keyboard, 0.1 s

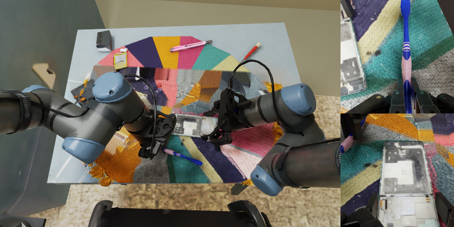R 72 753 325, -68 73 10, 15 0 99, 75. L -63 746 252, 28 95 -13, -38 -1 -92, 12. Camera 765, -4 90 44, 100 5 0

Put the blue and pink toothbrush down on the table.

R> x8 L> x7
